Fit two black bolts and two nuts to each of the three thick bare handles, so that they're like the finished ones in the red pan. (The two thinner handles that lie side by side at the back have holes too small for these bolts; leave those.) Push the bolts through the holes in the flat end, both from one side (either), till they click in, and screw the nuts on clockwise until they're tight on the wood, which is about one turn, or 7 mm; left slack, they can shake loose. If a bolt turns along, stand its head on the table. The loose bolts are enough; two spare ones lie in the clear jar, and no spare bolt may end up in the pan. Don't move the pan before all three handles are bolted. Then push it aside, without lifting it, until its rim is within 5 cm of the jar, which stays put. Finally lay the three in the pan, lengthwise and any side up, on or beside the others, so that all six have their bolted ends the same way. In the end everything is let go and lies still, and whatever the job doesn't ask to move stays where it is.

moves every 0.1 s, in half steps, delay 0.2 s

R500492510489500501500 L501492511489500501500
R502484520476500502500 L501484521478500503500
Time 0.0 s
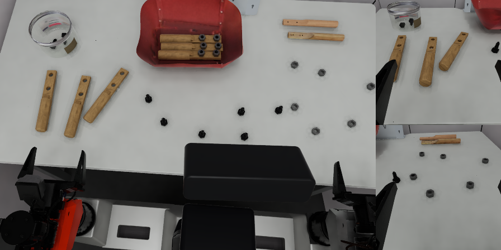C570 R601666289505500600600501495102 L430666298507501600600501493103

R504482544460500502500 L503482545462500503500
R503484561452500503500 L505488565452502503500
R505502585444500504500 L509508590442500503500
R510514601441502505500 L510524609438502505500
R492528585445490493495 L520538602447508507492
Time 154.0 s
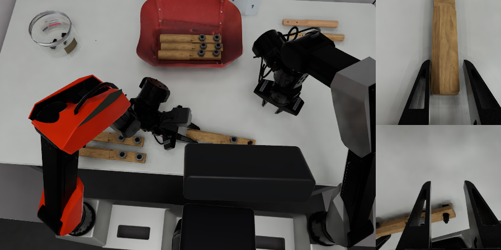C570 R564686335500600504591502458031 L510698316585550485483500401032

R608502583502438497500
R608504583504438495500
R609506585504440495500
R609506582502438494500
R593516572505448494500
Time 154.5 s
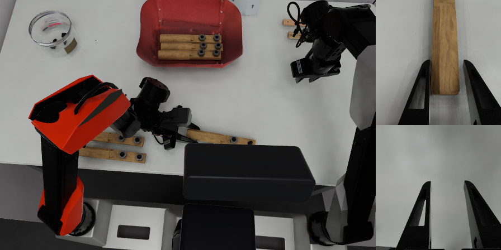C570 R590685355500600507598499520031 L510698316585550485483500401032

R579526561506458495500
R547532534500474497500
R521534516496490499500
R504524505496494499500
R500512503
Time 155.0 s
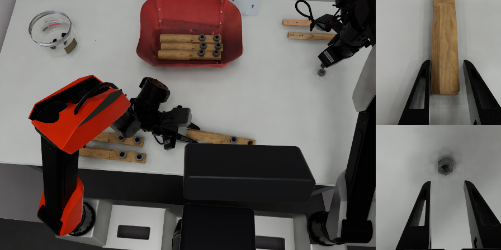C570 R606689367501600510586494551031 L510698316585550485483500401032

hold
hold
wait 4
R500518500494498501500
R501538498489496501500
R501546498486498502500
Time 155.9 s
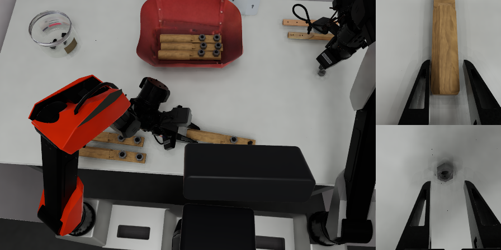C570 R606691367501600508585495552031 L510698316585550485483500401032

R500546497486498502500
R500534500492498501500
R498526499
R498514499
R500504497
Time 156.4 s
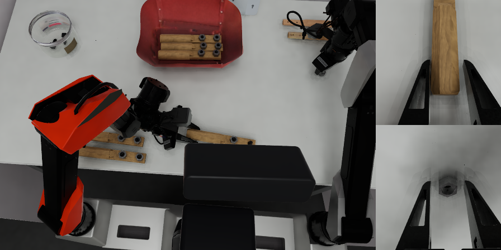C570 R606699367500600501584499554031 L510698316585550485483500401032

R500500497500500500470 L498500499
R500500497500500500470 L497500500
R498476496503494500483 L496500502
R496452495506486499482 L496500502
R471434472503448500482 L494500501
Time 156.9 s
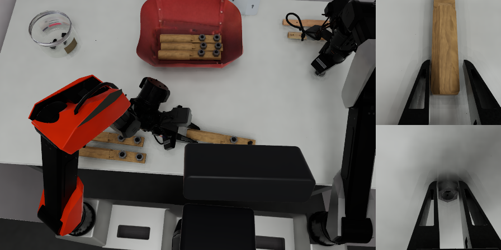C570 R606699367500600500583500556019 L510698316585550485483500401032

R445430450500412500490 L493500502
R422446427498400499490 L494500501
R417460421503402500490
R417470415502402501490
R418474414502400501490
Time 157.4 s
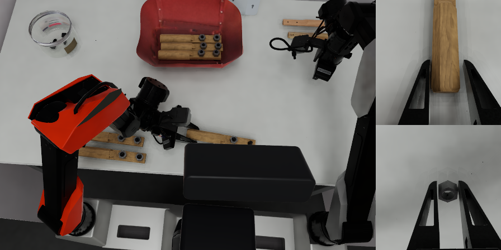C570 R593689355500600499525501597019 L510698316585550485483500401032

R417478415503402502490
R417482415503402502490
R418482416502400501490
R418484416502400501490
R417486418502400501490
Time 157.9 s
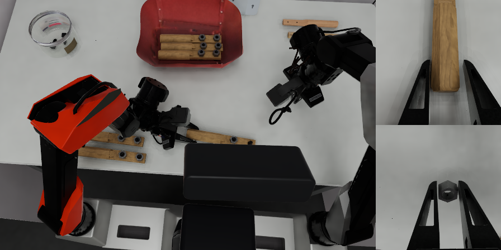C570 R573686335501600499437501578019 L509698317585550486483500401032

R418486419502400501490
R418490419502400501490
R418494419502400501490
R435506434500420503490
R450518451500438503490
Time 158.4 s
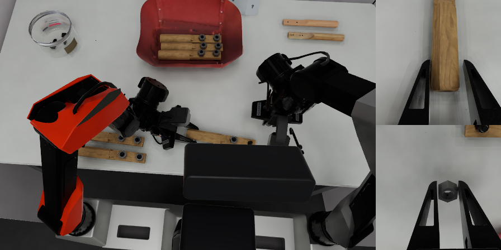C570 R553684316501600500400501496019 L509698317585550486483500401032

R475526473500458500490
R491528485498472499490
R498524493498488499490
R501520496
R502512497
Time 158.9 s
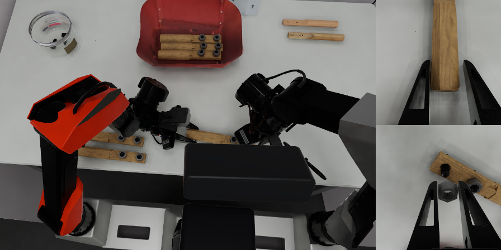C570 R546688310500600501408500462019 L509698317585550486483500401032

R502506497
hold
hold
hold
hold
hold
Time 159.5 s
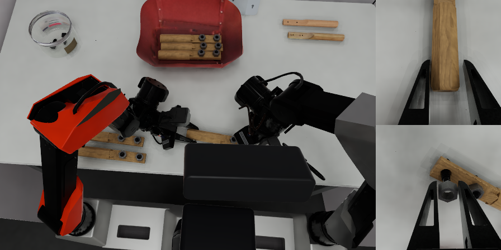C570 R546690310500600501408500462019 L509698317585550486483500401032

hold
R500508500
R500514500
R500518500
R500518500
R501518498
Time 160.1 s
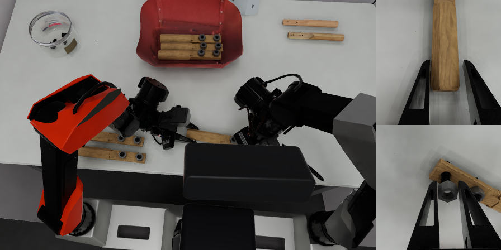C570 R546692310500600501408500462019 L509698317585550486483500401032

R501516498
R501516498498550499490
R501516498497602498490
R501516498497614498490
R501516498498612496490
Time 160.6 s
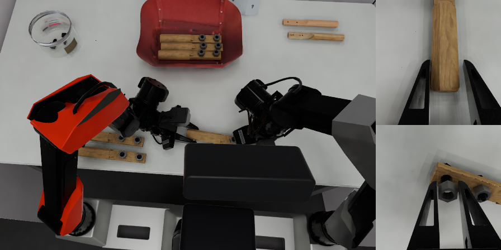C570 R546693310498600501400498501019 L509698317585550486483500401032

R501510498498612496490
R500506497500614497490
R501506498500614497490
R501506498498612499490
R501506498497614498490
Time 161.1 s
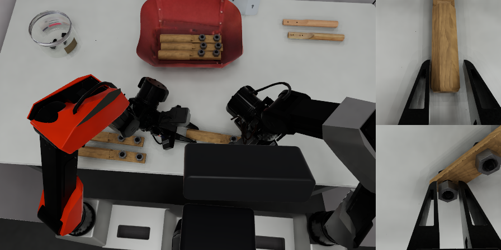C570 R545694310498600502456498590019 L509698317585550486483500401032

R502506497497614498490
R501506498497612498490
R502506497497614498490
R501506498497614498490
R501506498497614498490
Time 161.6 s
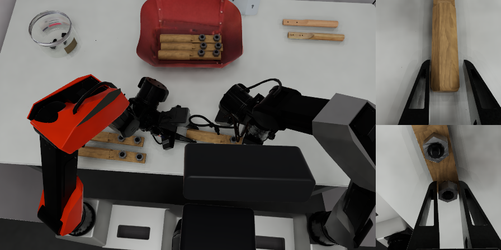C570 R545695310498600502561499579019 L509698317585550486483500401032

R501506498496616499490
R501506498497616500490
R500506500497564500490
R500504500497512500490
R500504500
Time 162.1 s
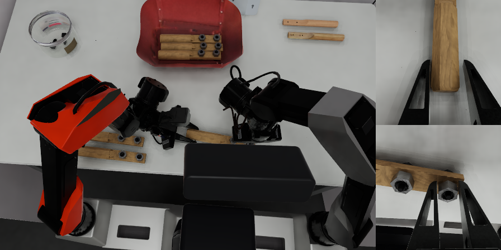C570 R545695310499600502600501497019 L509698317585550486483500401032

R500504500
R498504499
R500504497
R501504498
R500504500
R500504500
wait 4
R500504500498544499508
R500504497498588499500
R501504498498602499500
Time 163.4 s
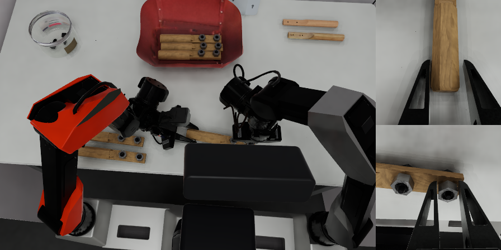C570 R545695310499600502599501484019 L509698317585550486483500401032

R502504501500602500500
R502504501500602500500
R500502500500602500500
R500502500502600501500
R502502501502600501500
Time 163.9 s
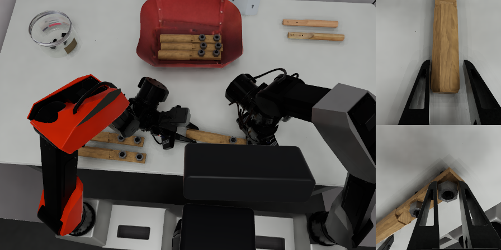C570 R545695310501600500541500409019 L509698317585550486483500401032

R502502501502602501500
R500502500502602501500
R500502503503556500517
R500500503503510500517
R502500504503500500510
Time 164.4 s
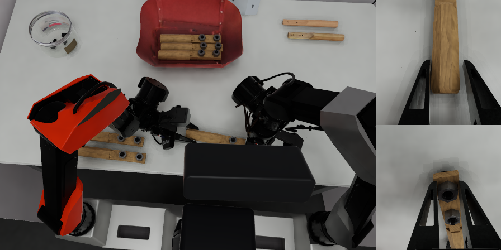C570 R545695309499600500461499408025 L509698317585550486483500401032

R504498501
R504498501
R503498500
R503494500501450498500
R503492500500398500500
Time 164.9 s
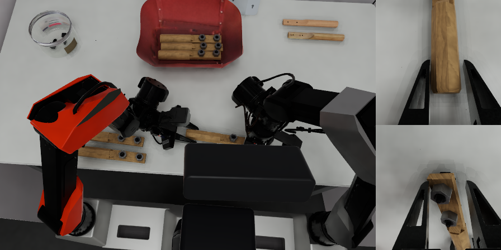C570 R545696310499600501461500408035 L509698317585550486483500401032

R498494503500388500500
R495496506502394501500
R496498505502394501500
R496498505502392501500
R495496504502392501500
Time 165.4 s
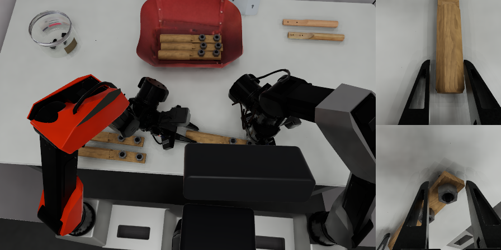C570 R546695309500600500557500417035 L509698317585550486483500401032

R493496502500394500500
R494496501500394500495
R496496502502392501495
R496496502502440501495
R496496502502488501500
